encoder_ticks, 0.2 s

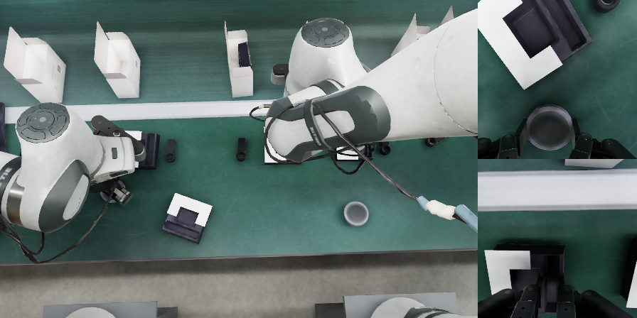R joints 10 18 13 -140 -3 151 25, 407 -126 29, -13 -1 -99, -3 -100 1, 19. L joints 1 6 -3 -167 15 170 19, 311 286 18, -5 4 -100, -60 -80 0, 53. Camera 120 11 852, 29 -1 -96, -3 -100 0
2156,2257,2192,452,2017,3764,2335,19,2054,2120,2016,147,2217,3977,2267,53

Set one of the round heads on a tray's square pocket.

2153,2271,2197,460,2027,3767,2336,0,2055,2068,1983,165,2148,3899,2265,35
